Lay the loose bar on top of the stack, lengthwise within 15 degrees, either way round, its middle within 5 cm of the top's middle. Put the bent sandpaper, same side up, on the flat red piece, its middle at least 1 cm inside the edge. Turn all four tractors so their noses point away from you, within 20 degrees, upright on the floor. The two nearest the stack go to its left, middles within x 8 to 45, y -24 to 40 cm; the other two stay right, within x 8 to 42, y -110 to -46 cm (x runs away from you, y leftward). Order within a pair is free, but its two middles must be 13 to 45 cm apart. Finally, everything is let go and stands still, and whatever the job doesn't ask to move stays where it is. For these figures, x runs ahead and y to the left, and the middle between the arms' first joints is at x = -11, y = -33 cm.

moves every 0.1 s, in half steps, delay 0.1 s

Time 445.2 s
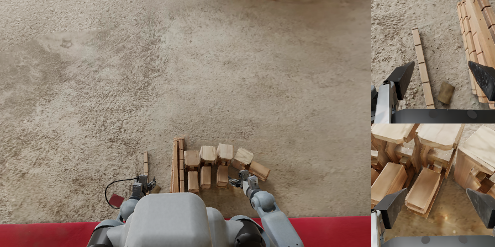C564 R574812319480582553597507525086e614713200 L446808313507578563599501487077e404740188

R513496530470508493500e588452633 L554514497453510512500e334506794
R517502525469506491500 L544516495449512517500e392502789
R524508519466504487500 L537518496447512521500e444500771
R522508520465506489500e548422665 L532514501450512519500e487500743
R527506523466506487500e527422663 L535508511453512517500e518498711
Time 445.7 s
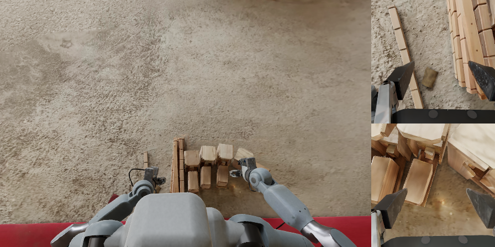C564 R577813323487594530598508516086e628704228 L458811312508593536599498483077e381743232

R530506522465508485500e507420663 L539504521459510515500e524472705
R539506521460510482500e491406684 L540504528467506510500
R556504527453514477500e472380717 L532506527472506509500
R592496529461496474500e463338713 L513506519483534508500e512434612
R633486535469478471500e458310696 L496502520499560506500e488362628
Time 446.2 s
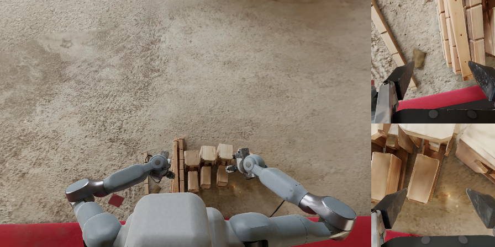C564 R569817324486598511598512514086e629694256 L470812314502600500595498468077e386732278

R653476535479480469500e459308663 L489502504500538504500
R670468535484486467500e462314632 L478498510503514508500e495428550
R677462534490494467500e465328598 L490502502e499460526
R665458533496500470500e470352568 L495500502
R655464531499486478500e478388534 L498500499500542500500
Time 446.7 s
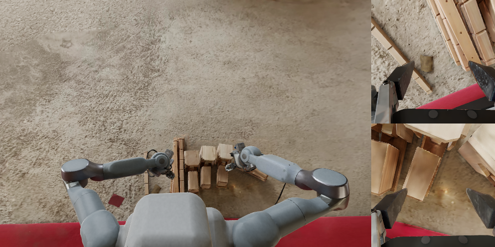C564 R576818326492600500597508524086e625681275 L469812315500600501588500453077e387712295

R622476525501468487500e489432510 L501500498498582499500e571284627
R586492514501464494500 L476498509504600506500e615256627
R561498510501464498500 L460498515505604509500e620300585
R554500511500464500500 L456500511502592510500e592368545
R549500508500462500500e474462534 L465500511503576508500
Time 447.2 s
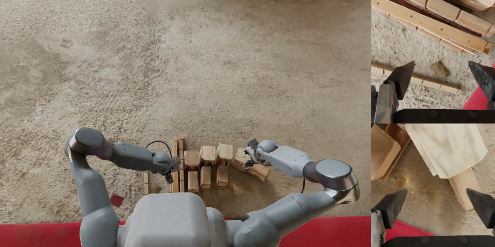C564 R600814331498600500586501551086e622667280 L473813314503600500533498406077e405678315

R541498507501462498500e467458545 L500500509502556505500
R541498505500462496500 L528498506498540504500e591454521
R533500504499462497500 L549498513500538500500e603458519
R529500504499462497500 L549498524503540503500
R523498503501462498500 L552500521503538503500
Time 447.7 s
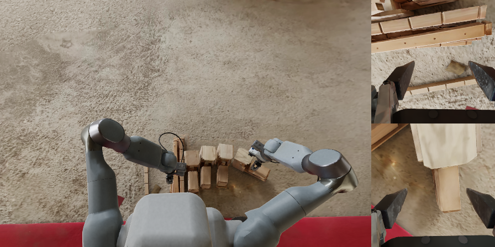C564 R609815333499600500559501581086e616660287 L482813316501600499482499402077e427666321

R518498504500460500500 L557498520502538501500
R516498503500462500500 L555496520502538501500
R518500504501462498500 L552496521502538501500e524522504
R515500500498462499500 L548498515500538500500
R513500501498462499500e501502498 L542500510500536500500
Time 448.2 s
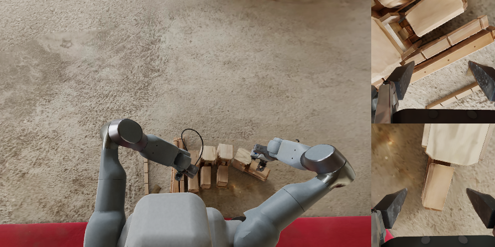C564 R612814334499600500526501597086e614658290 L498813319501600500447500415077e440667322

R513500501501462498500e507506494 L533500510499538502500
R508500501502462501500 L528500506499538502500
R508500501500460500500 L521500507500538500500
R512500503500462500500 L515500505499538502500
R507500503500448500500e503504497 L510500507501538503500e493526501
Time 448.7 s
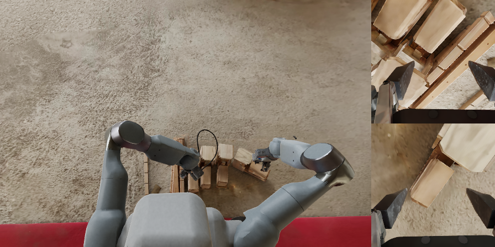C564 R614814334499600500492500600086e613658291 L506813320501600500422501437077e440675323

R507500499499434497500e504506495 L508500506499538502500e493522501
R499500502500418500500 L503500503499538502500
R497500503499404502500 L501500507501538503500
R499500497498402499500e500502500 L499500506501538503500e496514500
R502502496498404499500e511506490 L501500507499538502500e491518500
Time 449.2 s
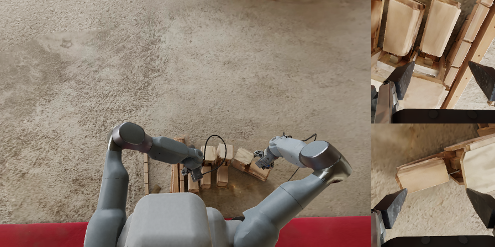C564 R614814335501600499426501567086e611657293 L511813320501600500405501469077e440679323

R494502499501404503500 L499500506499538502500
R496500500499402502500 L499500508501538503500
R497500497497402501500 L492500508503522503500e487522499
R499500497500402500500e496496505 L490500507500506504500e475532498
R502500496500404500500e500498500 L491500500
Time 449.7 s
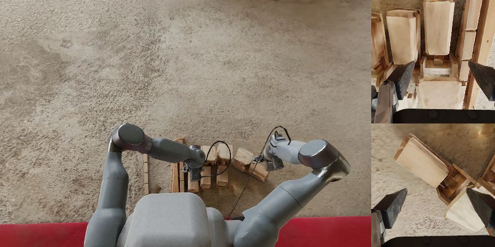C564 R614814335501600500402501479086e610657294 L513812320501600500400501497077e438684323

R495500498499404502500 L491500505
R496498500500446500500 L486500507e481518498
R500500496498490499500e501500498 L486500507e484518497
Re507504494 L496502498
L497500503
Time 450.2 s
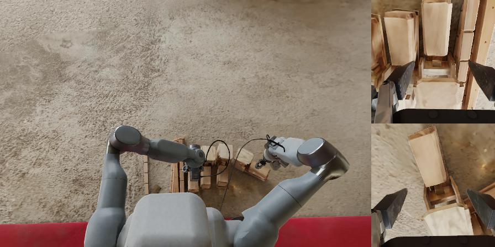C564 R613814334501600500425501434086e609656295 L512813320500600499400500497077e435688323

L496500505
L496500505
hold
hold
hold
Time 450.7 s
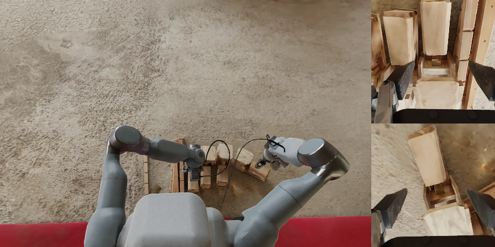C564 R613814334501600500425501434086e609656295 L512813320500600499400500497077e435689322

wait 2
R500500500500468500500
R500500500500436500500
R502500496500460500500e500498500 Le485522495
R501500494498494499500e511504490 Le486520496
R497500497 L502500495
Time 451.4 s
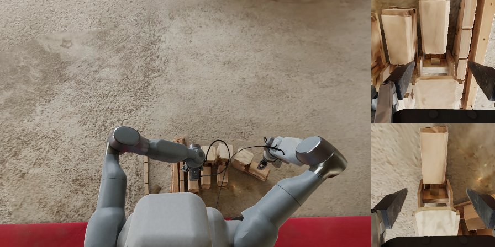C564 R614815333502600500445501416086e608656296 L511813320499600499400499497077e434690322

R494498504
hold
hold
hold
hold
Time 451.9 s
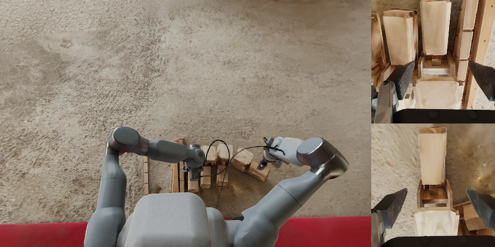C564 R613814333501600500445501416086e609656296 L512813320500600499400500497077e434692322

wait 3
R495524511 L500524504
R491546520 L500550509
R494564515 L498566505e496570485
R499572508e498566519 L498568504e491582481
R501574503e497568516 L502568496
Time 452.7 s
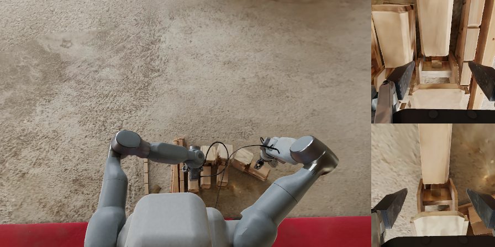C564 R611824336501600500445501416086e607664300 L512822322499600500400499498077e434700320

R503574503 L500566500
R502568501 L499562502e499562478
R503556499 L496554500e493564475
R504546500 L500544496
R504526502 L499522502
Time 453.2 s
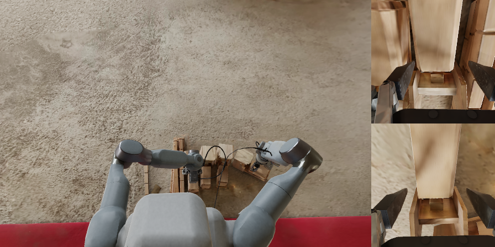C564 R611840336501600500445500416086e605678304 L511837322500600499400500497077e434715315

R503522503 L501518503
R500522504 L501522503e493536482
R500524500 L498522499e488542477
R502520501 L498520495
R502516501 L496516500
